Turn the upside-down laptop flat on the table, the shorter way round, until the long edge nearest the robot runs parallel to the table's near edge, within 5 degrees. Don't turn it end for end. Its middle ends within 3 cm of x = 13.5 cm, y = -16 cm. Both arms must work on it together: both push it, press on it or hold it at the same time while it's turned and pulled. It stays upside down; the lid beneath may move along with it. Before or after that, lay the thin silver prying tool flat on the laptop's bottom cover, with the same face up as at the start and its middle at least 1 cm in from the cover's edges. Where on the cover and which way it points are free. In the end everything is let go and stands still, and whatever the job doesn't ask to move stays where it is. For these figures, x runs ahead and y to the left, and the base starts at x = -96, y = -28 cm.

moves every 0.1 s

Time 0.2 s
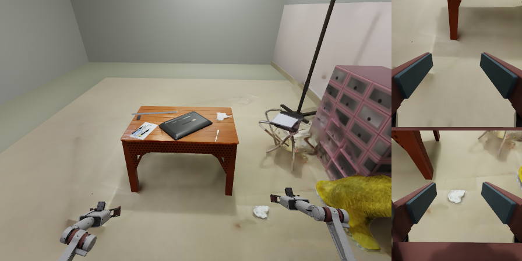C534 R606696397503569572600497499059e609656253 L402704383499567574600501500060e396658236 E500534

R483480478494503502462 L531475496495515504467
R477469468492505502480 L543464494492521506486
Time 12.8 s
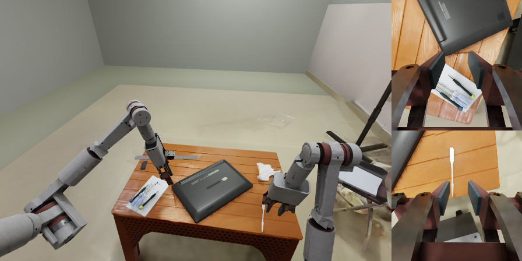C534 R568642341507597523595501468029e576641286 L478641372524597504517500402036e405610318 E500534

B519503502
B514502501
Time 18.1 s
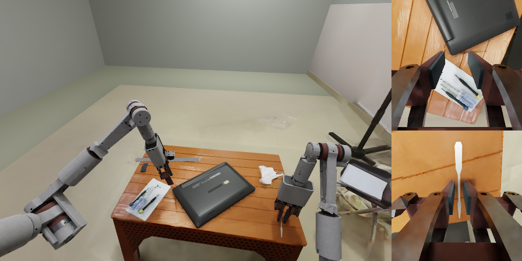C534 R582662346499600500594500466012e587643285 L478641372524597504517500402036e405610318 E500534

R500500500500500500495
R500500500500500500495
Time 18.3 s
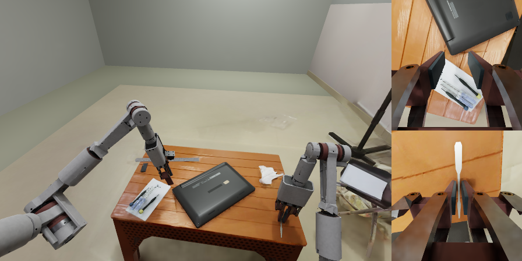C534 R582662346499600500594500466008e587643285 L478641372524597504517500402036e405610318 E500534

R500500500500500500495
R500500500500500500495
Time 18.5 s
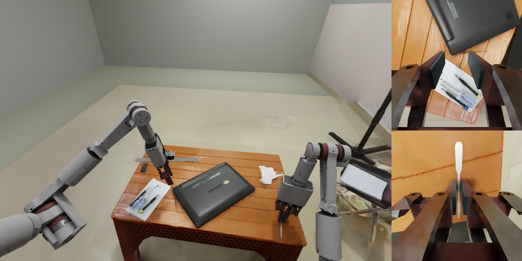C534 R582662346499600500594500466007e587643285 L478641372524597504517500402036e405610318 E500534

R500500500500500500495
R500500500500500500495
R500497500500500500509
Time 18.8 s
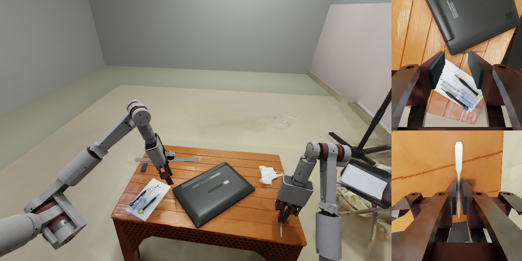C534 R582662346499600500594500466007e587643285 L478641372524597504517500402036e405610318 E500534

R500495500 L500501500500501500500
R500489501 L500502500500502501500
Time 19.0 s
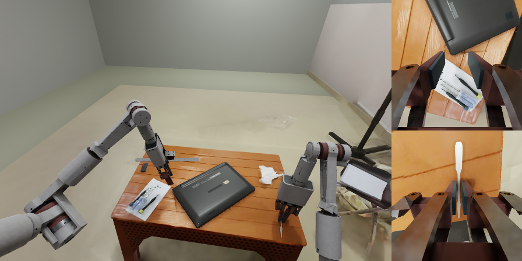C534 R581661346499600499594500467007e587643286 L478641372524597504517500401036e405610318 E500534

R500484501 L500503500500502502500
R497479503501498500500 L500504501500503502500
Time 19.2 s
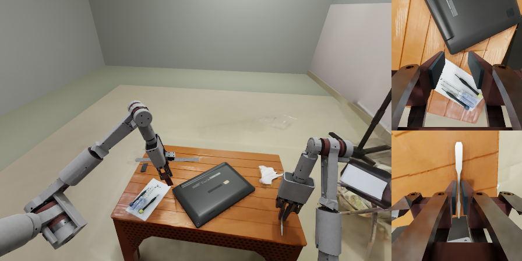C534 R581657346499600499594501467007e587641289 L477642372523597503515500401036e405609319 E500534

R495475505500495500500 L499505501500504502500
R487478513500492500500 L499506501500504503500
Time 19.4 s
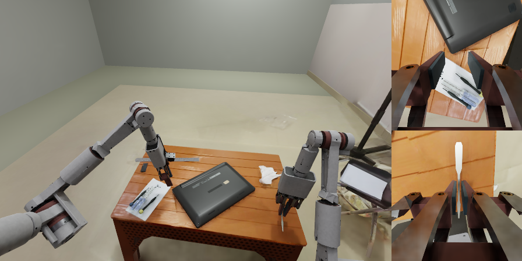C534 R579652347499600499596500471007e587638293 L477643372521598503512500401036e405609319 E500534

R479482521501490500500 L499506501500504503500
R473491524500489500500 L499506501500505504500
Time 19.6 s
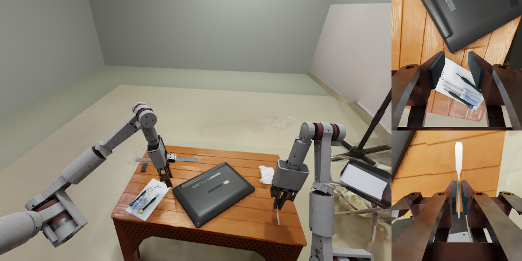C534 R575649352500600499598500479007e585634297 L477645372518598502509500400036e406608320 E500534

R470497527500489500500 L499507502500505504500
R468498528500488500500 L499508502500505504500
